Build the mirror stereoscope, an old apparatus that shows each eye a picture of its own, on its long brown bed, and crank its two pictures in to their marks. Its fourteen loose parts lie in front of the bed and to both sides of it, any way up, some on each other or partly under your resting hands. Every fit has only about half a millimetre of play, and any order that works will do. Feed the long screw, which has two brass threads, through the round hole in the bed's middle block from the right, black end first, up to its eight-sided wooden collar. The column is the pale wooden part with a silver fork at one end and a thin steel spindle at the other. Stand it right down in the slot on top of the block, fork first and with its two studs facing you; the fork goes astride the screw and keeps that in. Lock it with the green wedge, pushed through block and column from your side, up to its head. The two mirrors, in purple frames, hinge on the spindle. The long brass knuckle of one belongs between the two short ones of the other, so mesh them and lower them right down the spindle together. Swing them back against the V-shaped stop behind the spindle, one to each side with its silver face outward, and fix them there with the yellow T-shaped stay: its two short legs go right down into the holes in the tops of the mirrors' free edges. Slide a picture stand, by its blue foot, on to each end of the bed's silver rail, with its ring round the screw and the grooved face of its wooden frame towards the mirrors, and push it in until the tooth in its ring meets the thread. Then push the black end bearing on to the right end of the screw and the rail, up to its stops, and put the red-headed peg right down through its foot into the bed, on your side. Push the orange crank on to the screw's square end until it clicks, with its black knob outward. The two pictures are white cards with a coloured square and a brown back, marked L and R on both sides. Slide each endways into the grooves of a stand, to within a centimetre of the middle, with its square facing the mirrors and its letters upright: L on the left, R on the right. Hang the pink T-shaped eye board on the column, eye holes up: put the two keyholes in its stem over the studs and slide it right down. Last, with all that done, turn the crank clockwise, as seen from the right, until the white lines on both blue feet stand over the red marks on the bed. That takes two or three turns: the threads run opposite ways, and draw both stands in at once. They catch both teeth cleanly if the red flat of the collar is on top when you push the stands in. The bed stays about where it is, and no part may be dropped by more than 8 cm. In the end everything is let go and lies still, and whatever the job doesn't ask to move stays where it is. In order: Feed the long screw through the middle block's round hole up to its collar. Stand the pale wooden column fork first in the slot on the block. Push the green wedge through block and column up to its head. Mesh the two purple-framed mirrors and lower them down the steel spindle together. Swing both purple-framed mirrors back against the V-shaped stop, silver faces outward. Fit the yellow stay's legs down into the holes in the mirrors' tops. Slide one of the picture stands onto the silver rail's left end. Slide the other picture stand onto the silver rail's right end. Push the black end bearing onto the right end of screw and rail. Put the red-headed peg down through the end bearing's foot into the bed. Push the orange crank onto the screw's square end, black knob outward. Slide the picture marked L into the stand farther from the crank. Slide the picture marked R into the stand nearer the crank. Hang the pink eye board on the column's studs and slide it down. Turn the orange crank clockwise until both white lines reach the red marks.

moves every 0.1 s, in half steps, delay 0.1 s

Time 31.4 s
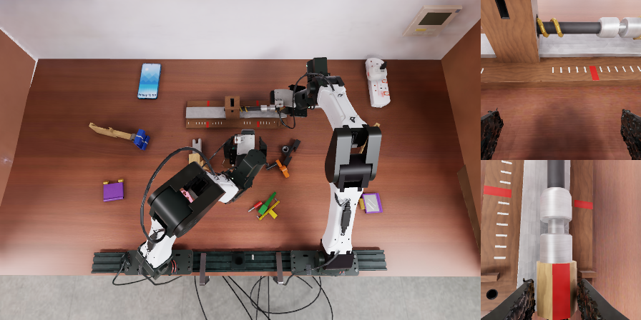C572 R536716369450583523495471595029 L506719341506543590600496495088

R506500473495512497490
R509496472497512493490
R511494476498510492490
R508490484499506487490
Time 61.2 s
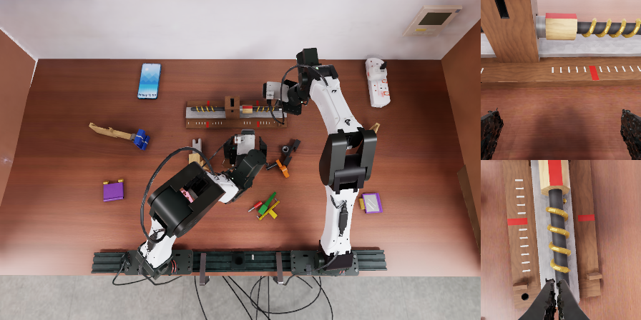C572 R533707366457589517506484599000 L506719341506543590600496495088

R557518509496498538500
R559524508497500541500
R559526508497500541500
R533522508498498532500
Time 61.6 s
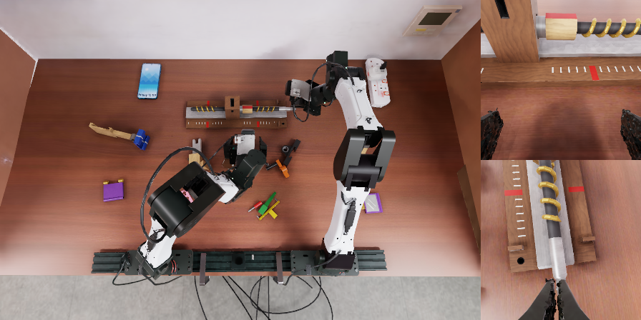C572 R547707366444581517512488599000 L506719341506543590600496495088

R527520511502500530500
R522516510504500529500
R522516507502502530500
R526522505499502526500
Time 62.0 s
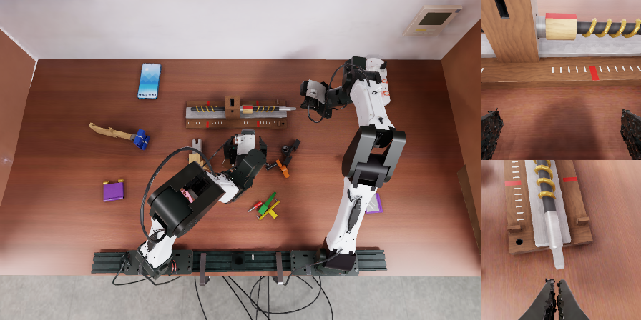C572 R554708366435574519515489598000 L506719341506543590600496495088

R504530508498500521500
R481530511500498514500
R471528512499498512500
R470530509498498511500
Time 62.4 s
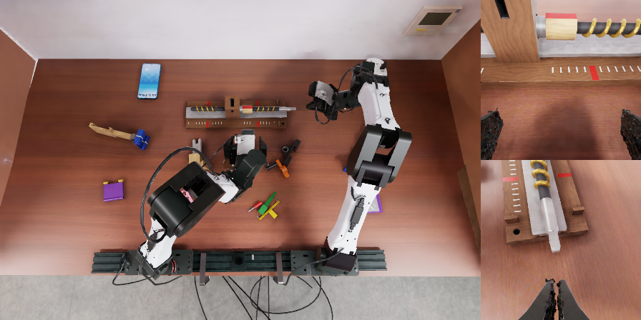C572 R558709367431569521518489598000 L506719341506543590600496495088

R464534503495498511500
R461538501492498512500
R461540498489498512500
R465536498491498511500
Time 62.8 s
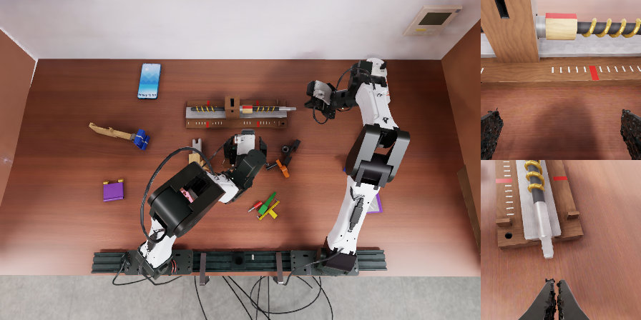C572 R557710368431568522518486597000 L506719341506543590600496495088

R471536497491500511500
R474538495489500509500
R477534494489500509500
R479532496490498508500
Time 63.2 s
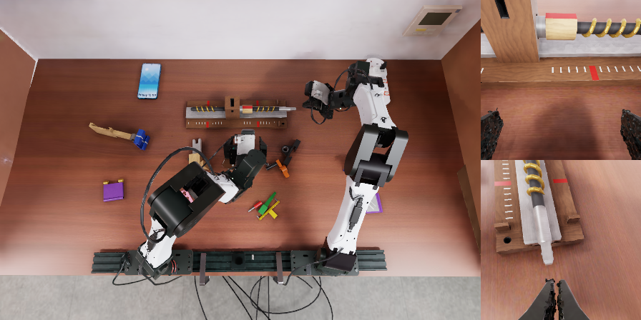C572 R555710369430568522518486597000 L506719341506543590600496495088

R479532496490498508500
R481528497493498507500
R487514498496500507500
R494500501
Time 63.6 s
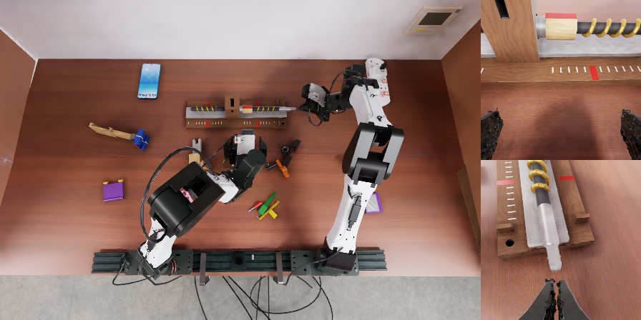C572 R553714368428567519517491598000 L506719341506543590600496495088

hold
hold
hold
hold
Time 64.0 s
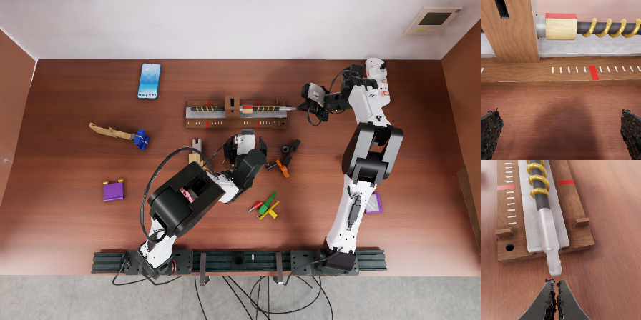C572 R552714368427566519518491598000 L506719341506543590600496495088

hold
R501502498499500497500
hold
R500502500
R498502499
hold
R497502501
R496498502
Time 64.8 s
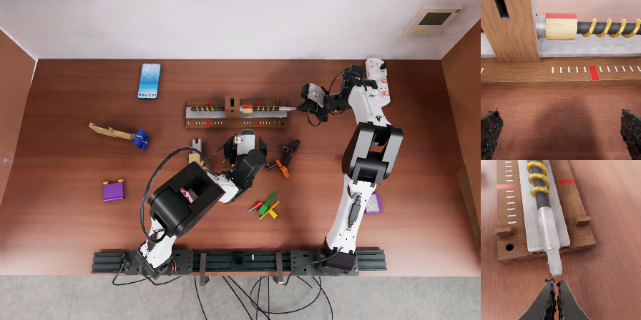C572 R552715368427566519518492598000 L506719341506543590600496495088

R496498502
R496496502
R497496501
hold
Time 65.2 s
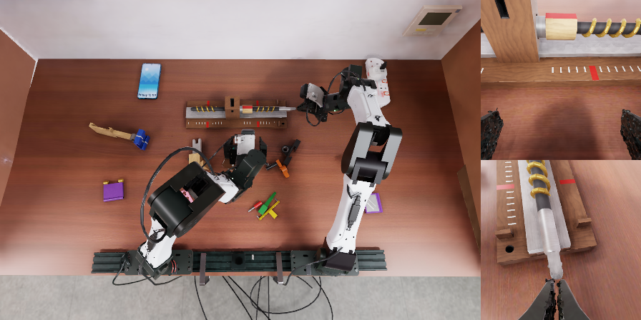C572 R551715368427566519518492598000 L506719341506543590600496495088

R497496501
R496494502
R494494501
R492494502
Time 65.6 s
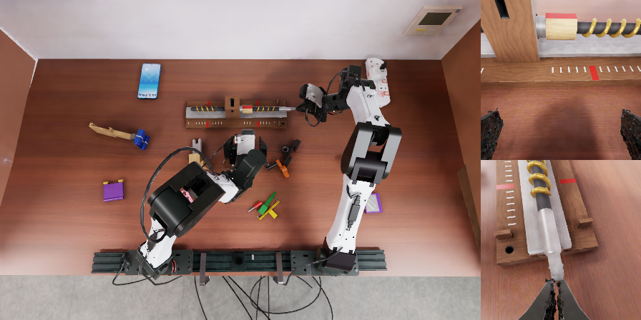C572 R551715368427566519518492598000 L506719341506543590600496495088

R490492501
R488492499
R500500500
R500500500500500500500
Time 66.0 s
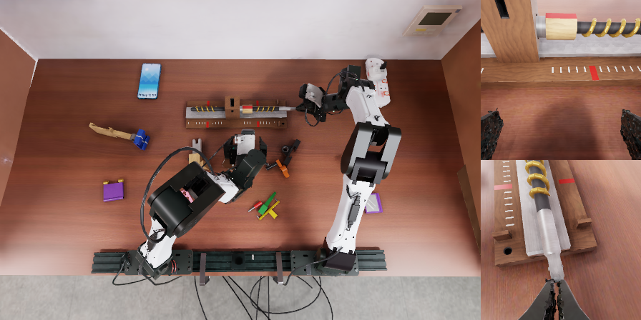C572 R551716368427566519519492598000 L506719341506543590600496495088

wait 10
R500496500
R501492498503498499500
R497492498
R494492498
R491492499
R487492498
R482492498
R481490497500496500500
R476490496
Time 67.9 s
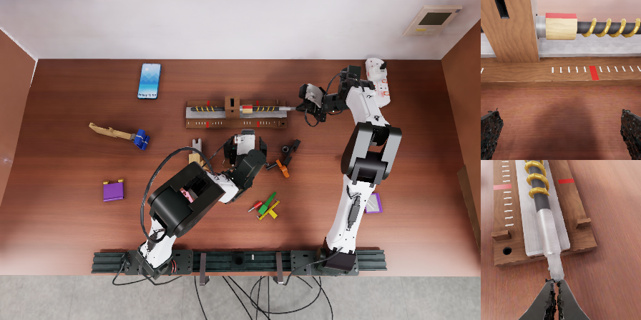C572 R551716368428566520519491598000 L506719341506543590600496495088

R472490496501494503500
R470490494501494503500
R466490494501492503500
R461490493501492503500
R460490492499492504500
R455488492499490504500
R500500500500500500500
hold
R497498498
R499498497
R499496497
R501494496
R502494497
R502494497
R501494498
R500498500
R502500501
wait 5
R526490501
R550482500503498502500
R545482508506498502500
R552482513513502509500
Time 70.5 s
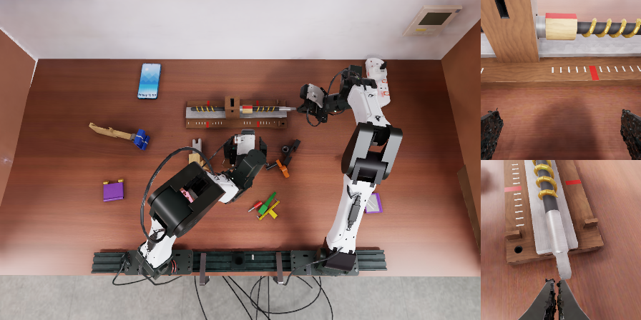C572 R553714366427566517517494598000 L506719341506543590600496495088

R548482508513502516500
R521496502510500521500
R502508504509500523500
R484518502504500522500
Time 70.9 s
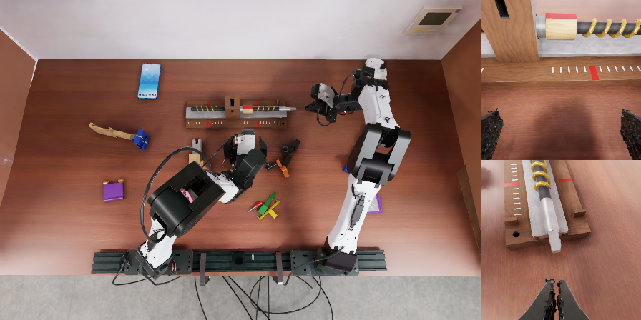C572 R558712367424562520519491598000 L506719341506543590600496495088

R482524495499502519500
R482522495497502515500
R482514498496502509500
R481506504498502506500
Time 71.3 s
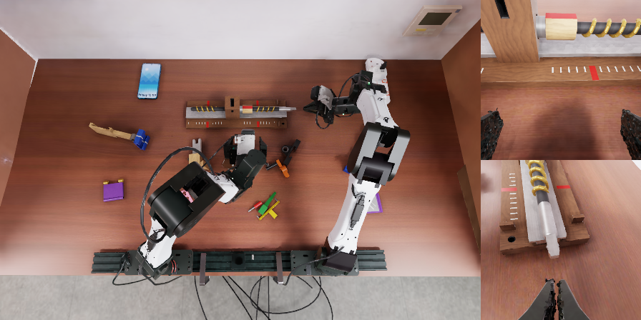C572 R557714367420556522519488597000 L506719341506543590600496495088

R478506504
R477504502499500504500
R483502501
R491500499
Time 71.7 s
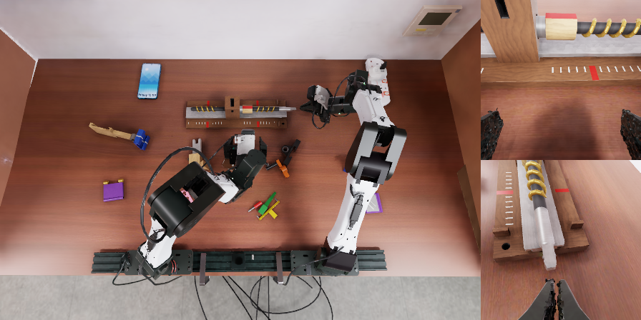C572 R554715369420556523519487597000 L506719341506543590600496495088

R496498499
hold
R497496501
R498496499
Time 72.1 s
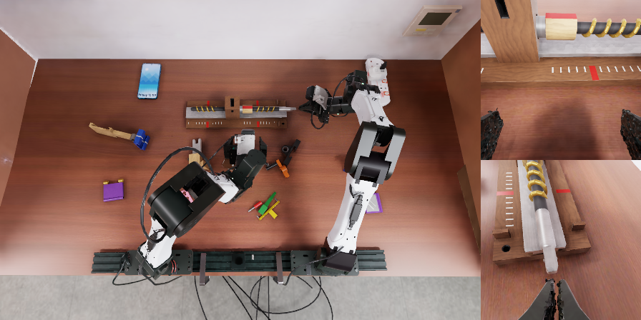C572 R553715369420556522519487597000 L506719341506543590600496495088

hold
hold
R500496500
R502496501
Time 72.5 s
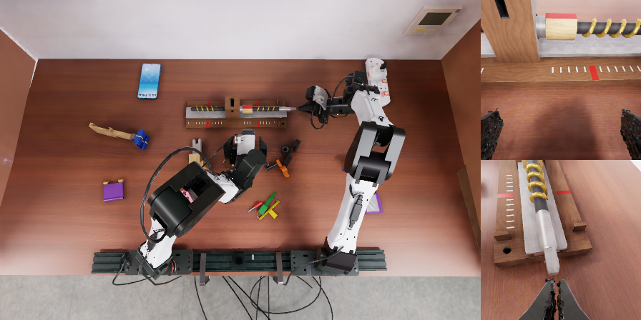C572 R553715368419555522519489597000 L506719341506543590600496495088

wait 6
R499498502
hold
R497498501
hold
R496498499
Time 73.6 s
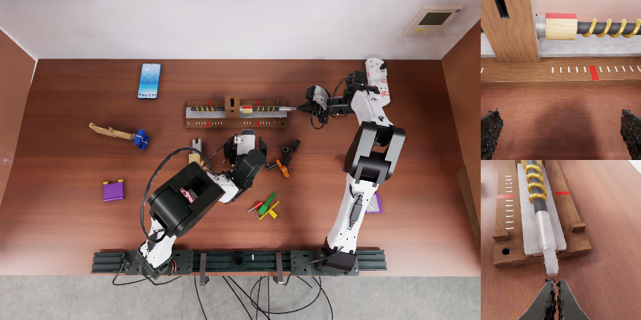C572 R553715368419554523519488597000 L506719341506543590600496495088

R494496501
R494496501
R493496500
R493496500
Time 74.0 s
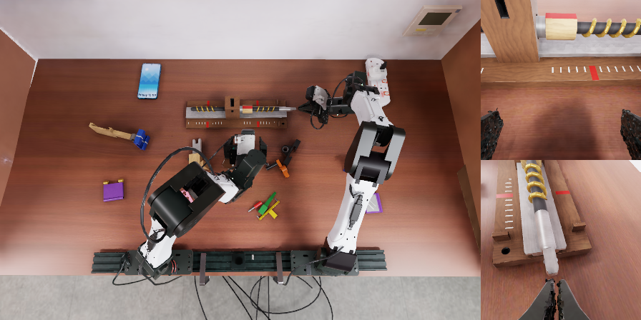C572 R553716369419554523520489597000 L506719341506543590600496495088

R491494499
R490492501
R490492501
R490492501
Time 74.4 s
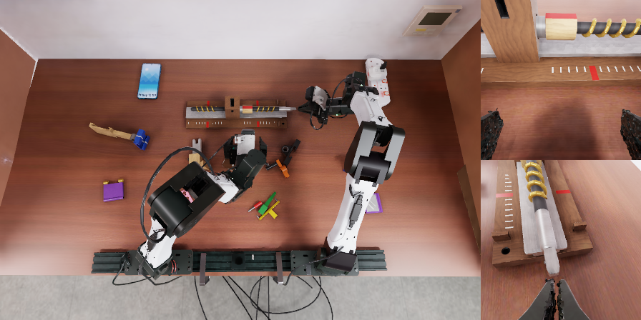C572 R552716368419554523520489597000 L506719341506543590600496495088

R490492501
R488490499
R486488500
R483488501
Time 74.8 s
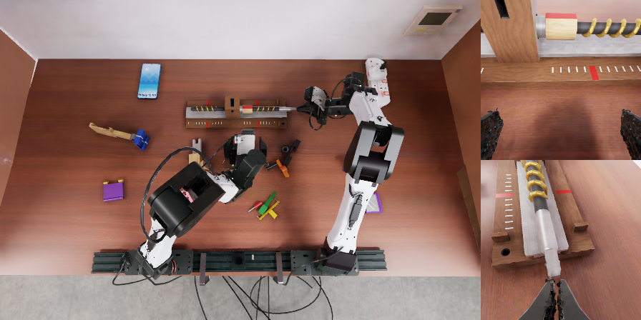C572 R552717368419554522520489597000 L506719341506543590600496495088

R484484502
R478482500
R475482498
R471482497500494500500
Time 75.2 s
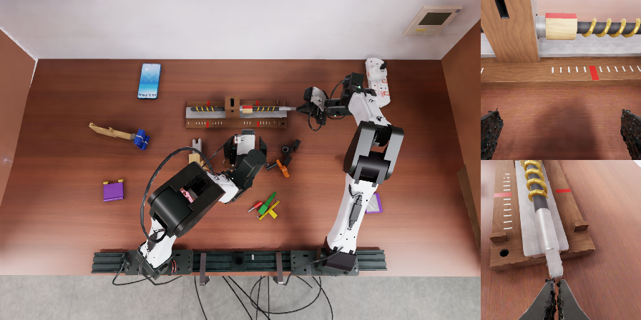C572 R551717368419554523521489597000 L506719341506543590600496495088

R466480497500494500500
R468480498502492501500
R467480499503492502500
R462480499503492502500
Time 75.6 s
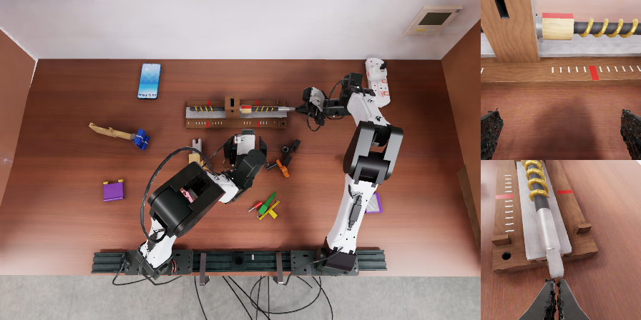C572 R550717368419555523521490597000 L506719341506543590600496495088

R458480498503490502500
R455480496503490502500
R500500500500500500500
hold
R496498499
R496498499
R496500499
R498500499
R500500500
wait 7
R499500504
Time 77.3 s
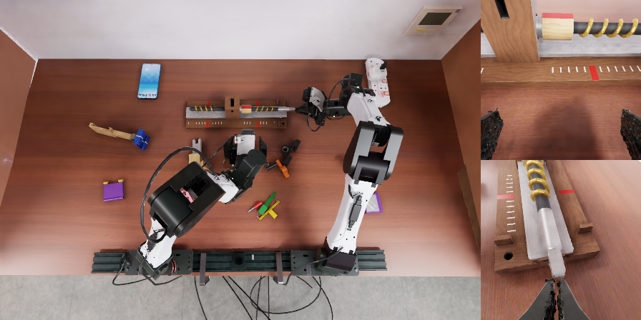C572 R550717368419555522521491597000 L506719341506543590600496495088

hold
hold
hold
R500504500
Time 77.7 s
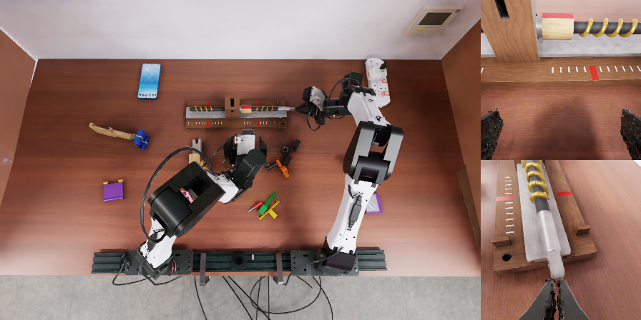C572 R550716368419555523521490597000 L506719341506543590600496495088

R500506500
R500506500
R500506500
R499506497
R499504497
hold
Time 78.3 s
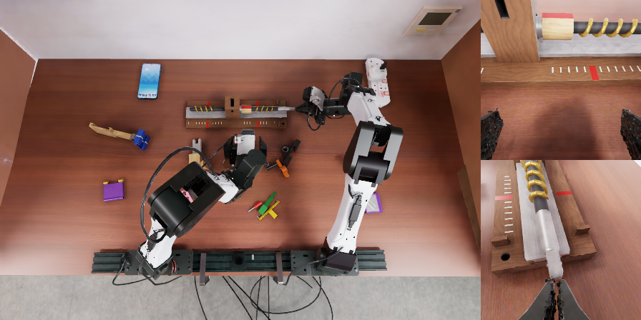C572 R550717368419555523521490597000 L506719341506543590600496495088

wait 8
R498498499501500498500
R494492501
R493486500503498499500
R492484502
R487484501
R483482501
R478484497503496499500
R473484497502494501500
R471482497503494502500
R466480497503494502500
R462480496503492502500
R458482494502492504500
R454480493502490504500
R500500500500500500500
hold
R496498499
R496498499
hold
R498500499
R500500500
hold
hold
hold
hold
hold
R524490504503500499500
R550480505506500499500
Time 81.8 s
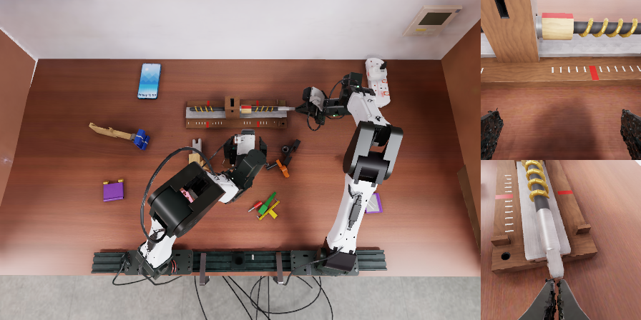C572 R550717368419555522520491598000 L506719341506543590600496495088

R558466507509502504500
R567452508516506508500
R533464508513506513500
R498476506510504514500
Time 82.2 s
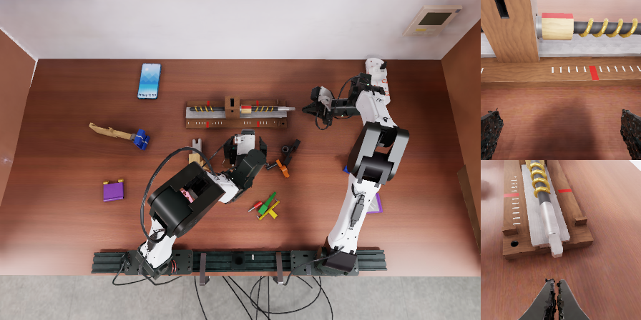C572 R557714367418552522521492597000 L506719341506543590600496495088

R476482503506502513500
R470488494499502512500
R472486498497502508500
R482484502
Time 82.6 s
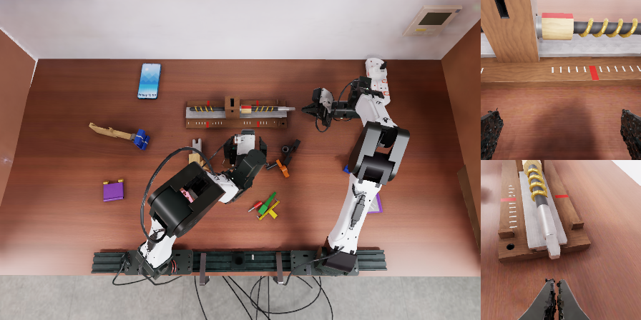C572 R555716367415547524522490597000 L506719341506543590600496495088

R488482507500504500500
R491488506
R489492505
R492490504
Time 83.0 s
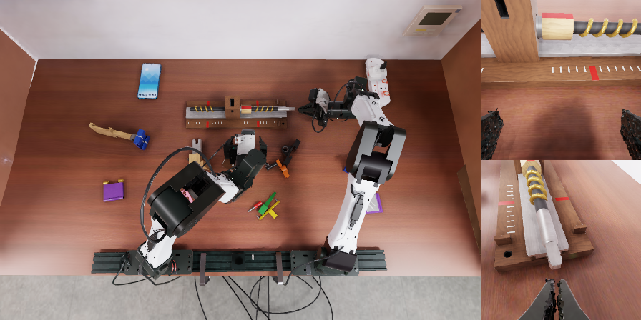C572 R552717368415546525523491597000 L506719341506543590600496495088

R496488502
R500488500
R502488501
R502488501
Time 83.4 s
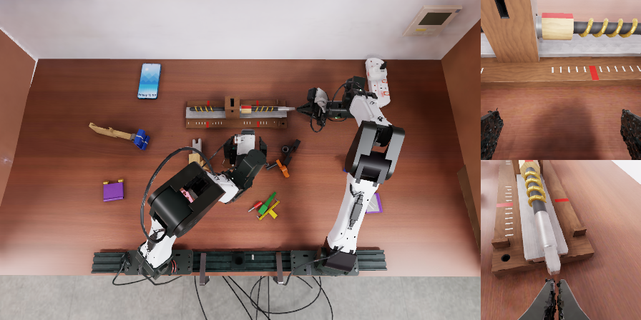C572 R551717368415546524523491597000 L506719341506543590600496495088

R502486501
R502486501
R501484503
R502482504505502496500
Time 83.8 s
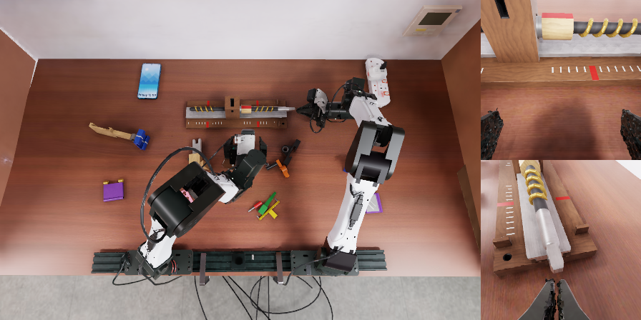C572 R551718368415546524524493597000 L506719341506543590600496495088

R502486504
R502492501
R500502500
R498506499
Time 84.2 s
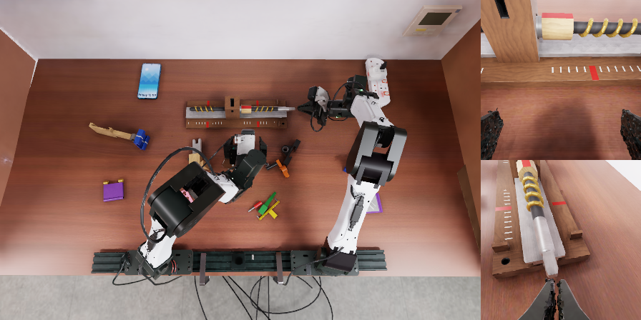C572 R552715368415546526525490596000 L506719341506543590600496495088

R498506499
R498504499
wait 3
R497500501
hold
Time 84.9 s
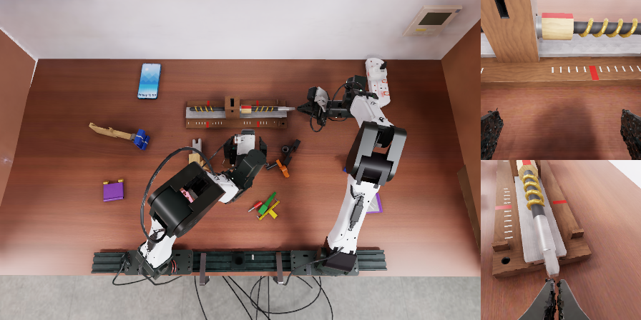C572 R551715368416547526525490596000 L506719341506543590600496495088

R496500499
hold
R496498499
hold
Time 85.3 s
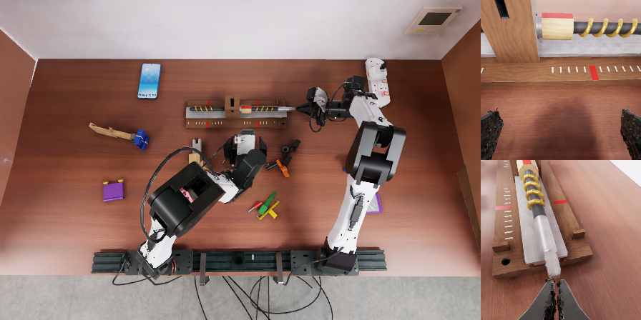C572 R551716368416547526524491597000 L506719341506543590600496495088

R497496501
R497496501
R497496501
R497494501
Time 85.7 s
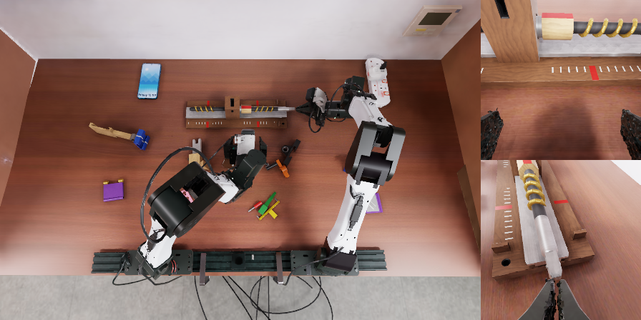C572 R550716368415547526525491597000 L506719341506543590600496495088

R498494503
R498494503
R496494502
R494494501
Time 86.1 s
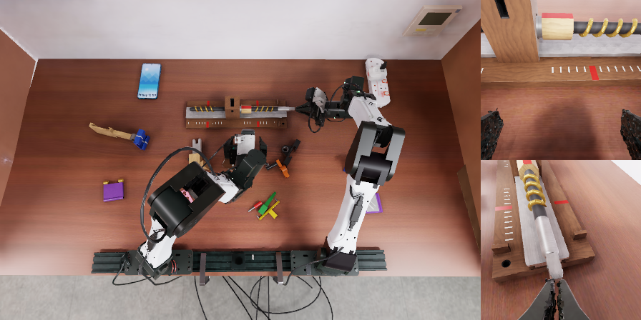C572 R550716368416547526525491596000 L506719341506543590600496495088

R493496500
R489498498499498502500
R485500497
R482500495498496503500
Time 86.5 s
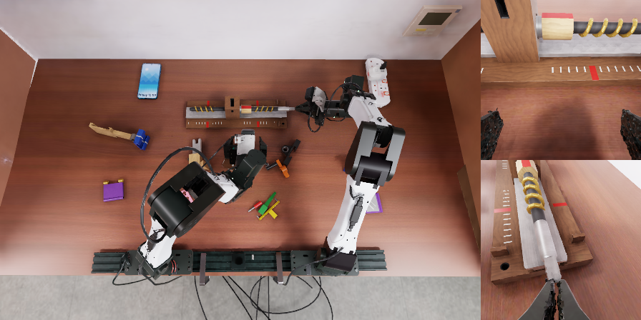C572 R550715368416547527525490596000 L506719341506543590600496495088

R477500494498496503500
R474500492498494503500
R470500492498494503500
R467500492498492506500
